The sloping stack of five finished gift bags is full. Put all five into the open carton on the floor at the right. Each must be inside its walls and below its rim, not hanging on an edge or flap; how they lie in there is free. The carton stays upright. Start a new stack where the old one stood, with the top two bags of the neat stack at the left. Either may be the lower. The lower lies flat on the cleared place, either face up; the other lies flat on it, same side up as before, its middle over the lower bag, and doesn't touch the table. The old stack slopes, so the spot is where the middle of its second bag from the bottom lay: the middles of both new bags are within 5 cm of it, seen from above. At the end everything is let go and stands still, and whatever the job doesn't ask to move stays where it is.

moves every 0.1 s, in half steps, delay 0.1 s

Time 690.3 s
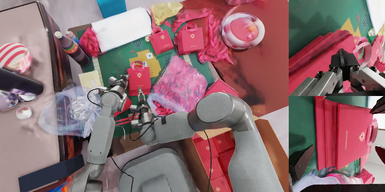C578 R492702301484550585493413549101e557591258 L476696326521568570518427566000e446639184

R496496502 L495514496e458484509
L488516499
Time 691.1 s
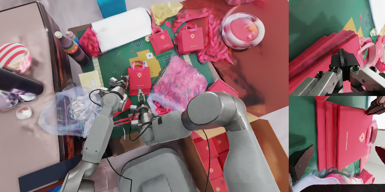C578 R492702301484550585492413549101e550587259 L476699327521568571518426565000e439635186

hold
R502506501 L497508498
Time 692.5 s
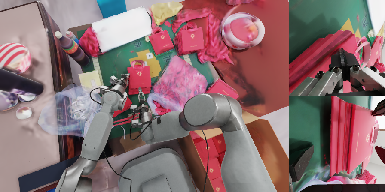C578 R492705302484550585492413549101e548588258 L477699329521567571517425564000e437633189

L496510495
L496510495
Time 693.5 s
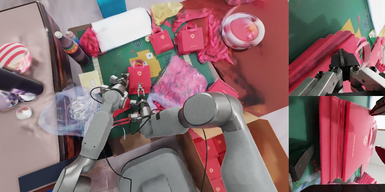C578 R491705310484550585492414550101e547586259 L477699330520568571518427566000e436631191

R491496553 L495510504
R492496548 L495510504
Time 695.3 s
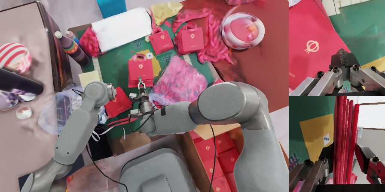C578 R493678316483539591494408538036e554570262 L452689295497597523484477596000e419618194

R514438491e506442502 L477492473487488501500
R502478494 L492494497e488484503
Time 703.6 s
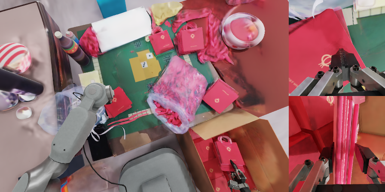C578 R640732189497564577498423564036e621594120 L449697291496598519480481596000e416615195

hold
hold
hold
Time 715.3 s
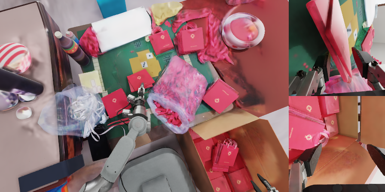C578 R640685184487567573489426566079e623546117 L498701310509554584506416553037e446646169

L499546482497500500506e492498501
L499526484e483496503
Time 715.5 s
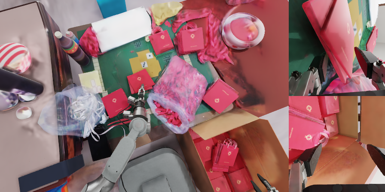C578 R640685184487567573489426566079e623546117 L498707308509555583505416554045e446646169

L495506476
L494500461
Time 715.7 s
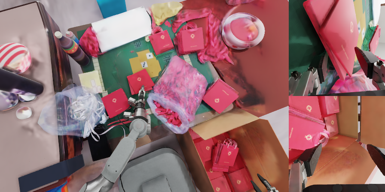C578 R640685184487567573489426566079e623546117 L498708307509554583506416554045e445646168

L495490449
L499480447
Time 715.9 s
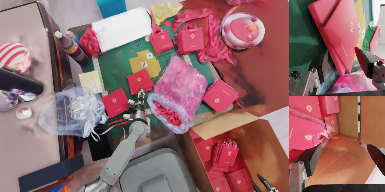C578 R640685184487567573489426566079e623546117 L497707303509555583506416554045e443646166

L501444458
L503420465
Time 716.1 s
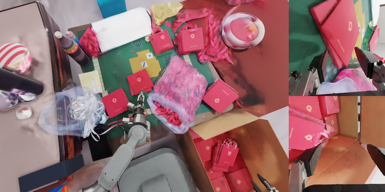C578 R640685184487567573489426566079e623546117 L497705298508555583506417555045e440646162

L504400471
L504400468
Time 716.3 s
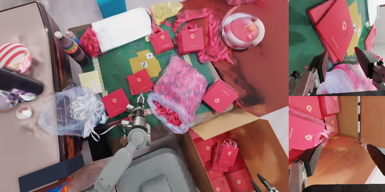C578 R640685184487567573489426566079e623546117 L497694294508555583506417555045e435646160

L501404461e488504462
L502408454e500510453
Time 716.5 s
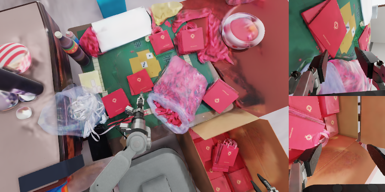C578 R640685184487567573489426566079e623546117 L497687291508555583507417555045e433645159

L500450466
L498482489
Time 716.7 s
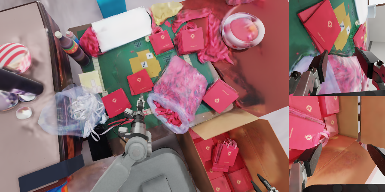C578 R640685184487567573489426566079e623546117 L497679287509555583506416554045e434646155

L494502498
L494504498
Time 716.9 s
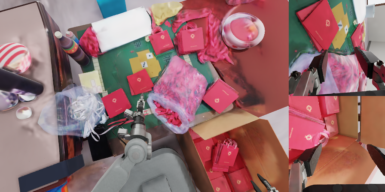C578 R640685184487567573489426566079e623546117 L498678286509554583506416554045e433646154

L494504498
L494504498
L496502499
hold
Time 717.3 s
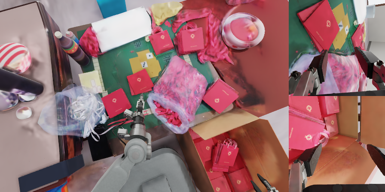C578 R640685184487567573489426566079e623546117 L497678286509555583506416554045e433646154

hold
hold
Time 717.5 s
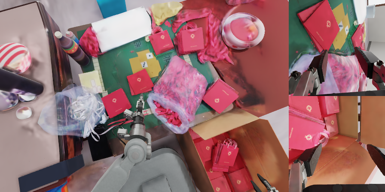C578 R640685184487567573489426566079e623546117 L497678286509555583506416554045e433646154

hold
hold
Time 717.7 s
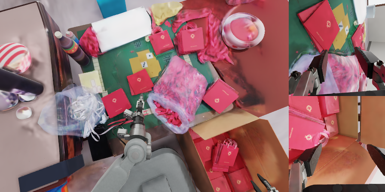C578 R640685184487567573489426566079e623546117 L497678286509555583506416554045e433646154

hold
hold
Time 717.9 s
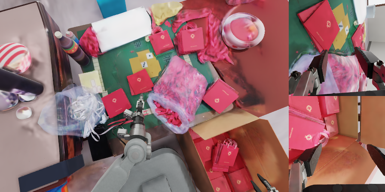C578 R640685184487567573489426566079e623546117 L497678286509555583506416554045e433646154

hold
hold
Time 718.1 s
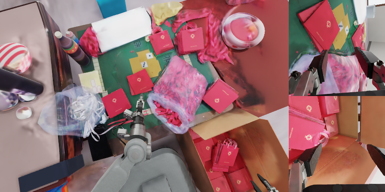C578 R640685184487567573489426566079e623546117 L497678286509555583506416554045e433646154

hold
hold
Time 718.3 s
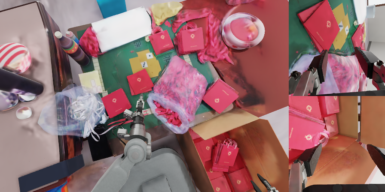C578 R640685184487567573489426566079e623546117 L497678286509555583506416554045e433646154

hold
hold
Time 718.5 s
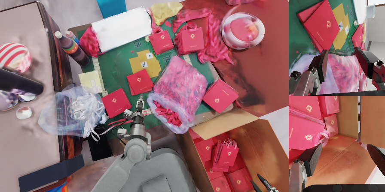C578 R640685184487567573489426566079e623546117 L497678286509555583506416554045e433646154

done
